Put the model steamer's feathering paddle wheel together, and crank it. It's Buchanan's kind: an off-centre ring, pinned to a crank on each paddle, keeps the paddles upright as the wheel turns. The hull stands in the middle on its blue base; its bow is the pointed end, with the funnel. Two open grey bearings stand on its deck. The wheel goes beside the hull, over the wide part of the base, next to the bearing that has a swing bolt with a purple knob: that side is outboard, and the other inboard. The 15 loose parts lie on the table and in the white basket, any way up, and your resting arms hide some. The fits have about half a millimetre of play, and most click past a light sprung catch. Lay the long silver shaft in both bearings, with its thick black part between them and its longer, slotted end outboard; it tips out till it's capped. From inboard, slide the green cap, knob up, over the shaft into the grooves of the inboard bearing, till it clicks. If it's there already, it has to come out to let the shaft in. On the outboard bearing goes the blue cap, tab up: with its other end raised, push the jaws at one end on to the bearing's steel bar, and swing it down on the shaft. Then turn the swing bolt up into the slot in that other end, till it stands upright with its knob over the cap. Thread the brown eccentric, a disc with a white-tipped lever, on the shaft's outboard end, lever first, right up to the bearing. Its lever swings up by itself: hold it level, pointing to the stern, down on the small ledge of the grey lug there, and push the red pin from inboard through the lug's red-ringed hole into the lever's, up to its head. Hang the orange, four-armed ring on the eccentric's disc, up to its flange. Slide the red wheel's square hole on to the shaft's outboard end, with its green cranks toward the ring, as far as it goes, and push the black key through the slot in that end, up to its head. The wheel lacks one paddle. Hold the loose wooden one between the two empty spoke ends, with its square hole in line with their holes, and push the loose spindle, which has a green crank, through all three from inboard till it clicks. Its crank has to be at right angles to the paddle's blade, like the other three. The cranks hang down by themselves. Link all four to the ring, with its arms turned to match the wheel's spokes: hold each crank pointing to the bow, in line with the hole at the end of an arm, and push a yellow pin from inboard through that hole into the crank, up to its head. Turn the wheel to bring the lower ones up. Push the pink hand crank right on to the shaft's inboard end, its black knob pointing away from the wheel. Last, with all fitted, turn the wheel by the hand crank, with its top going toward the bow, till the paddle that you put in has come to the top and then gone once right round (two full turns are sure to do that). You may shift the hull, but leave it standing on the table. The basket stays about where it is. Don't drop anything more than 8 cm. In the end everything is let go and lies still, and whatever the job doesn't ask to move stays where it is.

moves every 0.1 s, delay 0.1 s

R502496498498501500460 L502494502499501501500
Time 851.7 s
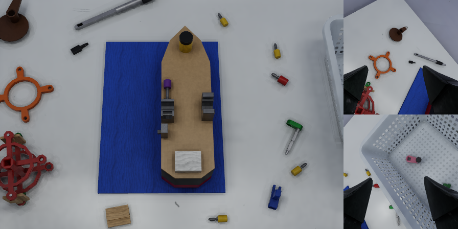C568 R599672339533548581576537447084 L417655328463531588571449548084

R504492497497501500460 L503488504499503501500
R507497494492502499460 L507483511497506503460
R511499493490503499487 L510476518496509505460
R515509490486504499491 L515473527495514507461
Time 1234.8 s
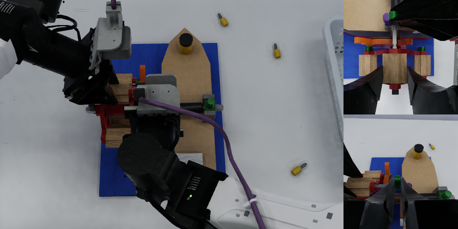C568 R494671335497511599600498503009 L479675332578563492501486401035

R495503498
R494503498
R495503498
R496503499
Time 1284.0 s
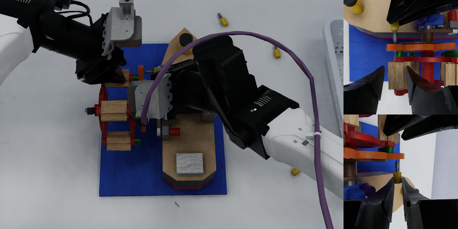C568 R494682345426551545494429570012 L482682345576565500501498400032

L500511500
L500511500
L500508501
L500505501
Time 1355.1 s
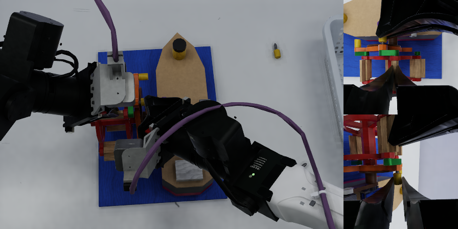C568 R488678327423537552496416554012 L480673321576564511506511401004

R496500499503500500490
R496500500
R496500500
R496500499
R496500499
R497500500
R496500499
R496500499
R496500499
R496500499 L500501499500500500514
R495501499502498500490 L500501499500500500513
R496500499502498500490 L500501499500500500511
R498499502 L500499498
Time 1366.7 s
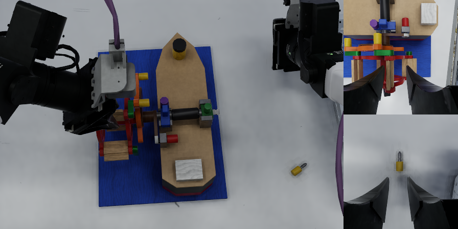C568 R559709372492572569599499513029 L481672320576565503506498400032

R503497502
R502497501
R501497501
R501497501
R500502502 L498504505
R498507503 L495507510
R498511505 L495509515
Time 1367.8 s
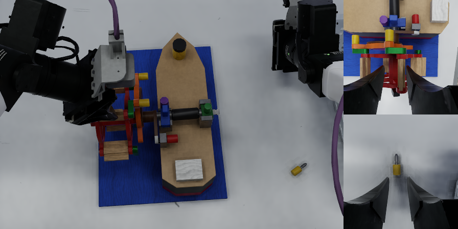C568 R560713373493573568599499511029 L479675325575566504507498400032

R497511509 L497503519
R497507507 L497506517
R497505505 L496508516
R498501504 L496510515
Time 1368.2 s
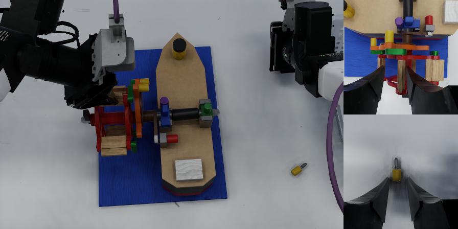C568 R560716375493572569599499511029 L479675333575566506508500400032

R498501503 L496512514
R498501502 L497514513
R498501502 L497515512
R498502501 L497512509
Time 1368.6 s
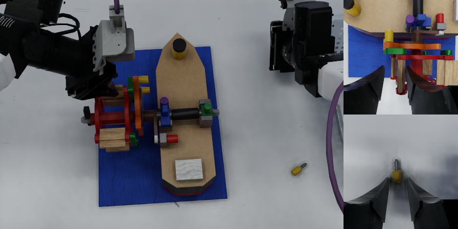C568 R560716375493572569599499511029 L479677337575566505507499400032

R498502501 L498511509
R498502502 L498509508
R498502501 L498509509
R498502501 L498509509
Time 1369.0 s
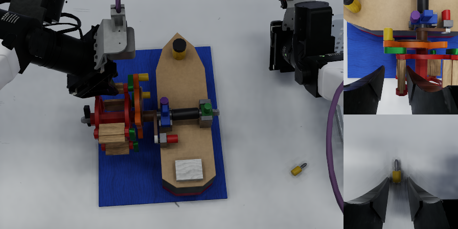C568 R559716376493572570599499511029 L479680339575566504507498400032

R498502501 L498510508
R498502501 L498510508
R498502501 L499507506
R498502501 L499506504
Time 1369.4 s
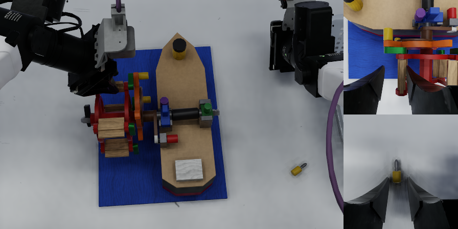C568 R559716376493571570599499511029 L478682340575566504507498400032

R498502500 L499504503
R498502500 L499504503
L499504503
L498504503
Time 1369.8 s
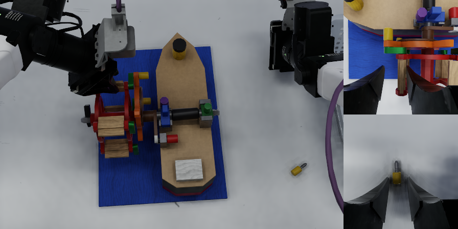C568 R559716376493571570599499511029 L478683341575566504507498400032

L499504503
L499504503
L499504503
L499504503
L498504503
L499503502
L499502502
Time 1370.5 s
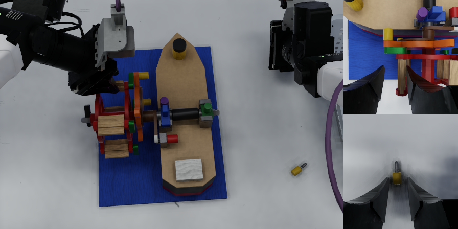C568 R559716376493571570599499511029 L478683341575566503506498400032

hold
hold
hold
hold
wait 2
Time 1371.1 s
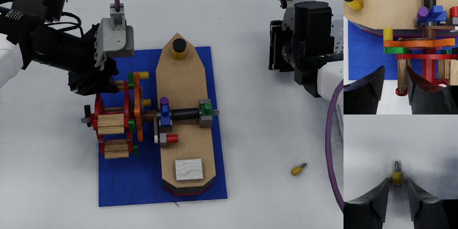C568 R559716376493571570599499511029 L478683341576565503506498400032

hold
hold
R500500499500500500470 L501491498
R500500499500500501470 L502482495501500499500
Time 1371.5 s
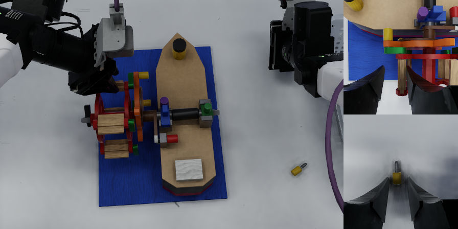C568 R559716376493571570599499511020 L478683341576565503506498400032

R500501499500500501480 L502473494
R500500499500500501489 L502465493
R499500499500500500489 L502461493
R499500499500500500489 L502462492
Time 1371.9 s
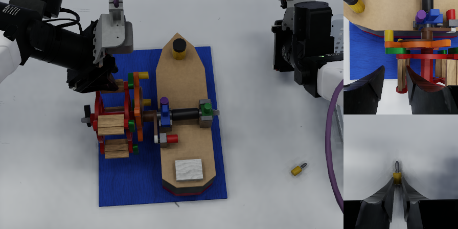C568 R559716376493571570599500510012 L479679342576565503506498400032

L501469485
L500475477497500501500
L501480471496500501500
L502481468496500501500
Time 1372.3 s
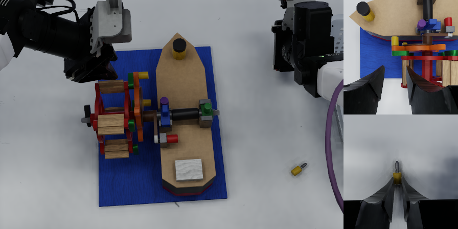C568 R559716376493571570599500510012 L479673342577564506506502400032

L504483461496500501500
L505488453495500501500
L505496447493499502500
L505501448493499502500
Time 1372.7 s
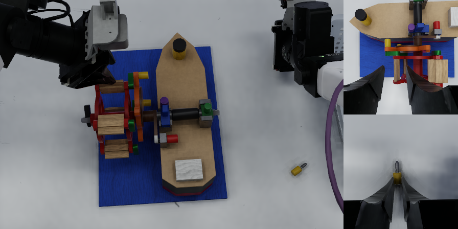C568 R559716376493571570599500510012 L479667336578563506505504400032

L503503461494498503500
L502506469495497503500
L500509475495497503500
L500512474495497503500
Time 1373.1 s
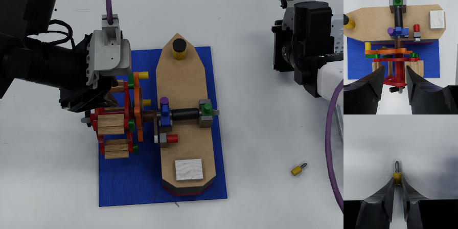C568 R559716376493571570599500510012 L481666326578563505504503400032

L500510476495498503500
L500509480496498503500
L500510484496498503500
L500513484496497503500
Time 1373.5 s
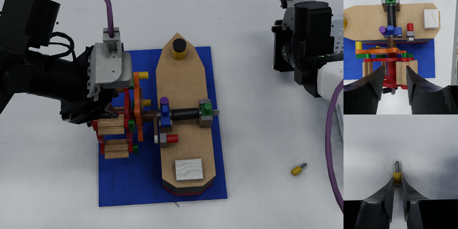C568 R559716376493571570599500510012 L481668322578563504504502400032

L500513485496498503500
L499512486496498503500
L499509488497498503500
L499509488497498503500
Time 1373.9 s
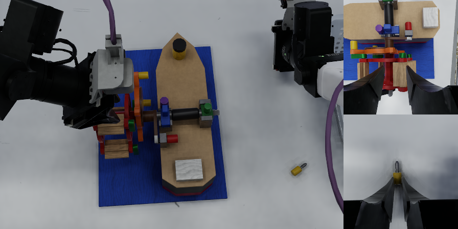C568 R559716376493571570599500510012 L481670321578563504504501400032

L499508488496498503500
L499506488496498503500
L499505488496498503500
L498505488496498503500
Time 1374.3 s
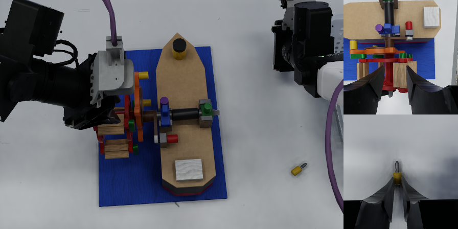C568 R559716376493571570599500510012 L481671322578563504504501400032

L498505487496498503500
L498505487496498503500
L498505487496498503500
L498505487496498503500
L498505487496498503500
L498504489497498502500
L499503493497499502500
L499503496
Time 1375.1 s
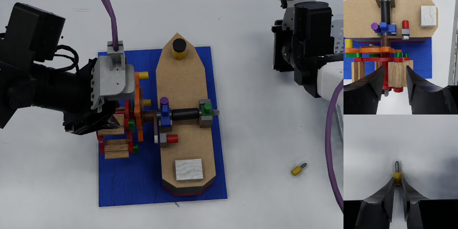C568 R559716376493571570599500510012 L481671319577564504506500400032

L499503498
L499503498
L499503498
L500503498
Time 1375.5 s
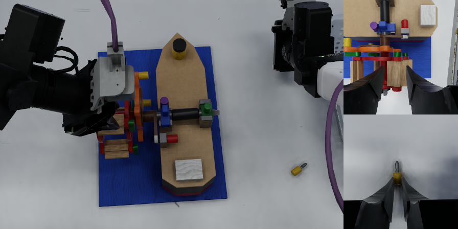C568 R559716376493571570599500510012 L481671319576564505506500400032

L500503498
L500502499
L500502499
L500502499
L500502499
L500502499
L500502499
hold
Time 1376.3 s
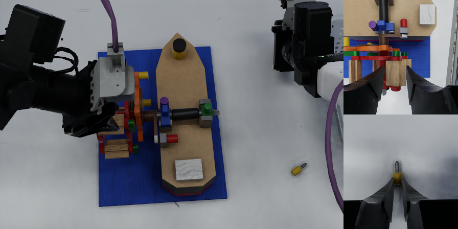C568 R559716376493571570599500510012 L481672318576565504506499400032

hold
hold
hold
hold
hold
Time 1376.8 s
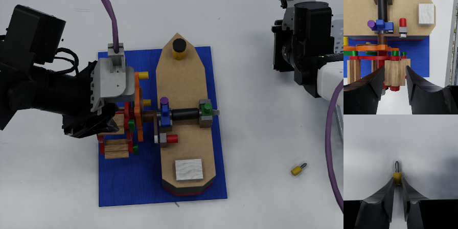C568 R559716376493571570599500510012 L481672318576565503506498400032

hold
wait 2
R500493499 L499504505
R499485500 L498509509
R499480499 L498512509
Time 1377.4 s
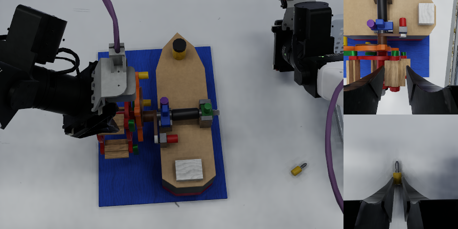C568 R559716376493571570599500510012 L481673318576565503506497400032

R499474500501499500490 L498513508
R499471503503498500490 L498511507503499498500
R500467507505496500490 L497513505503500498500
R498465509508492498490 L497515504
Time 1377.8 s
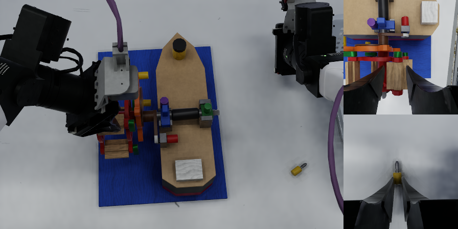C568 R560715373493574566599500510012 L481676320575566502506496400032

R495464509510489497490 L497513504
R489464507513483495490 L498509504503500499500
R485467504514479494490 L498507503
R480469500515476492490 L499504501502500499482
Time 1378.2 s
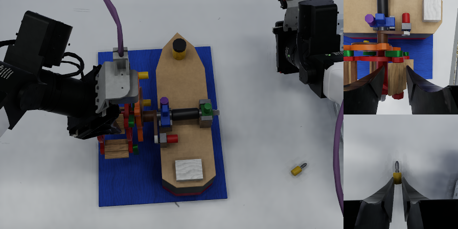C568 R559711372490573568598497518012 L481679320575566502506496400032

R477468502518474492490 L499503498502500499482
R470464502520472492490 L499503496502500499486
R466461503522471492490 L499502495
R463458502523471492490 L499500496
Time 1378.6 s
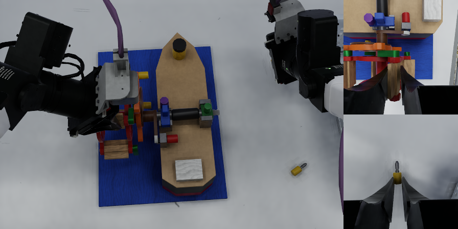C568 R554709367480570569592488538012 L481679319575566502506496400015

R461457501523471492490 L500499496
R459456499523472493490 L499495497
R457456498522473493490 L499493497
R456456496522474494490 L498490498
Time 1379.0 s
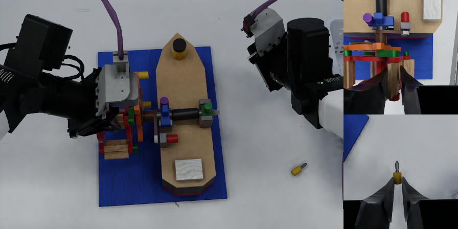C568 R543703362466563570576475560012 L481679319575566503506497400015

R456456494521474494490 L497487498
R456455491521475494490 L497484498
R456455489520475494490 L498481499503500499500
R467462494517481496490 L498484500503500499500
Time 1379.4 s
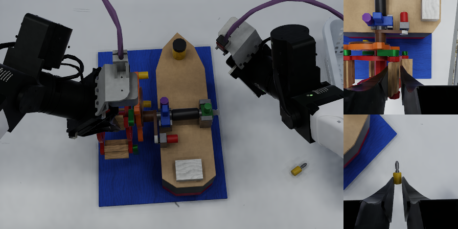C568 R532696358454557568559462571012 L481678319575566502506496400015

R467463492516480496490 L498487499503500499485
R467465490515480495490 L498490499503500499485
R472470492513483496490 L498491499503500499487
R468467488513481496490 L497488504503500499487
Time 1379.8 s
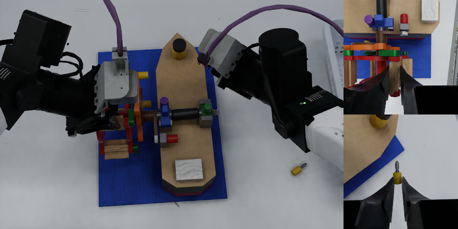C568 R524691354447554565546454576012 L481677319575566502506496400013

R469465488514480496490 L497485509503500498487
R468463487515479495490 L497484514503500498490
R465461486516477495490 L496485517
R468460489516478496490 L496486518
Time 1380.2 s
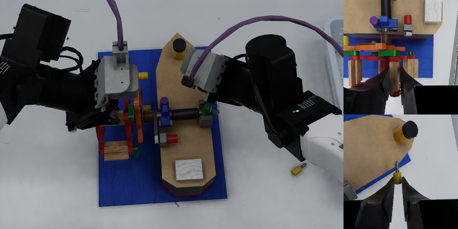C568 R517688349440554559530447579012 L481676321575566503507497400013

R470459492516480497490 L496488519
R472459495516481498490 L495490519502501497490
R473459496516482498490 L495491520502501497490
R475461497516483499490 L495493520503501497490
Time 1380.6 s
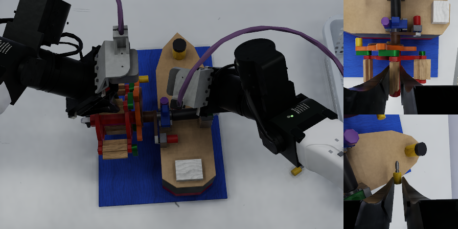C568 R511685344434555551511439579012 L480675327574567502507496400013

R476462497515484500490 L495495521503501498490
R477464498514486501490 L496496520504501497490
R478464499513487501490 L496497519504500498490
R477465500513488502490 L496496515504500497490
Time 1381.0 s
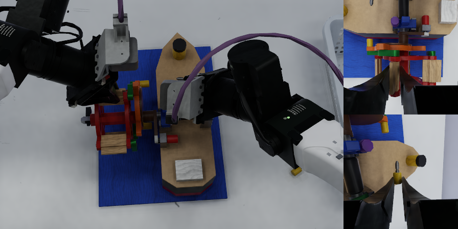C568 R508684342431555547501435576012 L480676331574567502507495400013

R478467500512489502490 L496496513504500498490
R475472499510491503490 L496495511504501498490
R472475499509494503490 L497495510505501498490
R475476501508495504490 L497494509505500498490
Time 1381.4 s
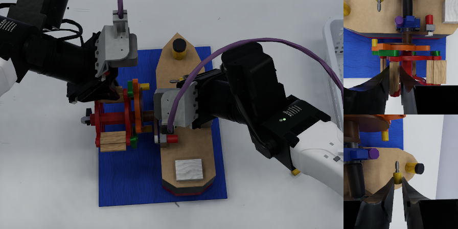C568 R504683340429554544494432573012 L480676332574567501507495400013

R476477504508497504490 L497493508504500497490
R479479509508499504490 L497494508504500497490
R479480510508500505490 L497494508504500497490
R479481511507500505490 L497493508504500497490
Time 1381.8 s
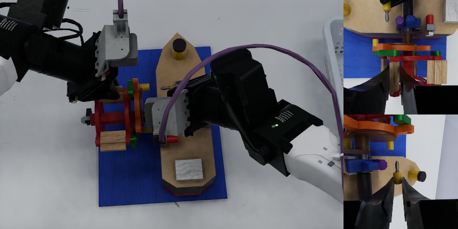C568 R500683337428555543491431572012 L480677333574567501507495400013

R480482512507500505490 L497493508504500497490
R480484512506500505490 L497494508504500497490
R480484511506500505490 L497493508504500497490
R481483511506500505490 L497493508504500497490
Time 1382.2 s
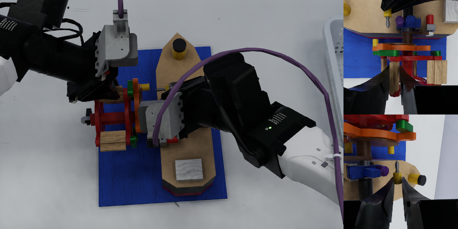C568 R498684337428554543490431571012 L480677333574567501507495400013

R482482512506501506490 L497493508504500497490
R484481512505501506490 L497493508504500498490
R485481512505501506490 L497493508504500497490
R485481511505501505490 L497494507504500498490
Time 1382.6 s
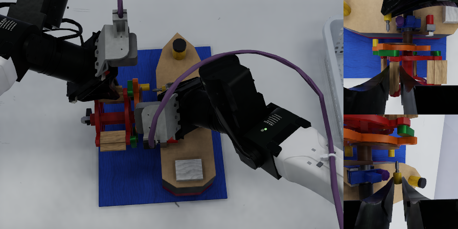C568 R497684337428554543490430571012 L480677333575567501507494400013

R486481511505500505490 L497494507505500498490
R486481511505500505490 L497494507505500498490
R486481512505500505490 L497494507505500498490
R486481512505500505490 L497494507505500498490
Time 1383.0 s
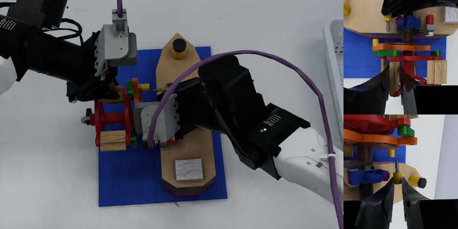C568 R497684337428554543490430571012 L480676333575566501507494400013

R486481512505500505490 L497494507505500498490
R486481512505500505490 L497494507504500498490
R486480512505500506490 L498494507504500498490
R487482510505500505490 L498495507504500499490
R491486506503500504490 L498495507504500499490
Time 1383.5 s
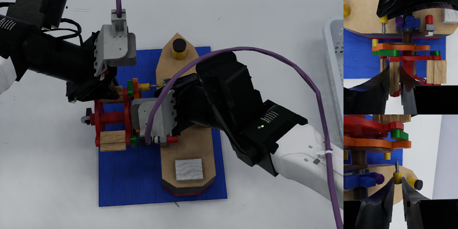C568 R495682338427552544491429569012 L480676332575566501506494400013

R494492503502500503490 L498494507504500499490
R495493503 L498495507504500499490
R496494503 L498495507504500499490
R496494503 L498495507504500499490
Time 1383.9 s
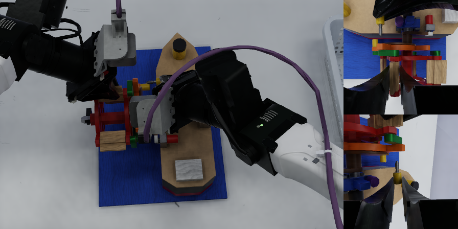C568 R494681339426550545492427568012 L480676332575566501506495400013

R496495502 L498494507504500499490
R496495502 L498495507504499499490
R496495502 L498495507504499499490
R496495502 L498495507504499499490
R497495502 L498495507504499499490
R497495502 L498495507504499499490
R497496502 L498495507504499499490
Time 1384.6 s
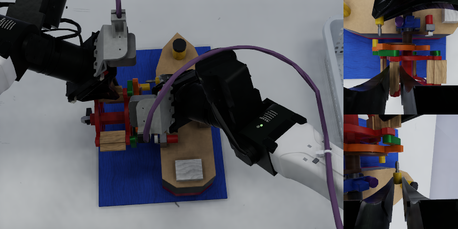C568 R494680339426550545493427568012 L480676332575566501506495400013

R498497502 L498495507504499499490
R498497502 L498495507504499499490
R498497501 L498495507504500499490
R498497501 L498495507504500499490
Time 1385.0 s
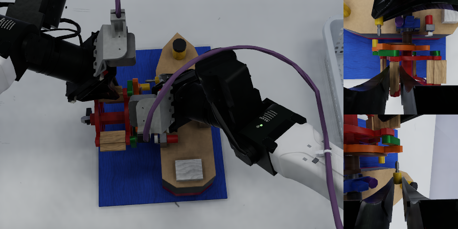C568 R494680339426549545493427568012 L480676332576565501506494400013

R498497501 L498496506504500500490
R498497501 L498496506504499500490
R498497501 L498496506504499500490
R498497501 L499496506503499500490
R499498501 L499496506503499500490
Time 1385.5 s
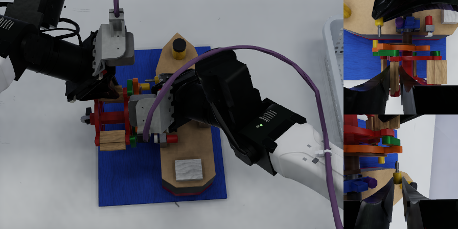C568 R494680339426549546493427568012 L480676333576565501505495400012

L498496506503499501490
L499496506503499501490
L499496506504499500490
L499496506503499501490
L499496506503499501490
L498495507504499501514
L497494508505499501500
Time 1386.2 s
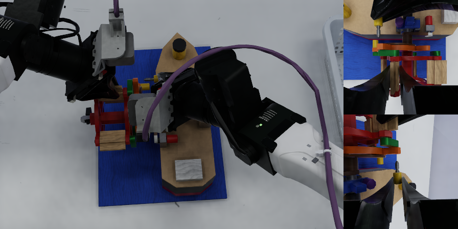C568 R493679340425548546494426567012 L480676333576565501505495400013

L497493508505499501500
L502495497500501502492
L508501486495503503490
L509505482493504503493
